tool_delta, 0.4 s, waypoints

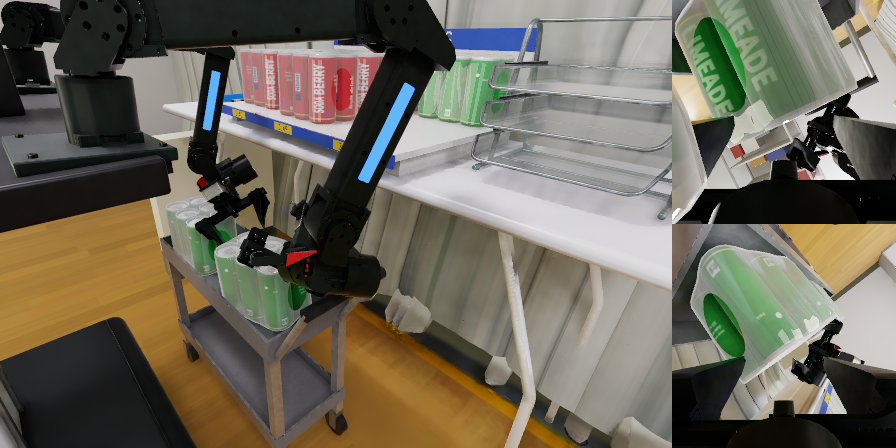R -99 358 557, -44 44 78, -82 -55 -15, 86. L -189 372 684, 49 37 -79, 84 -46 30, 86. Camera 205, 1 45 89, 100 -2 0

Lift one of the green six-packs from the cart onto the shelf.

R498508501497499501500 L499504499501500498500
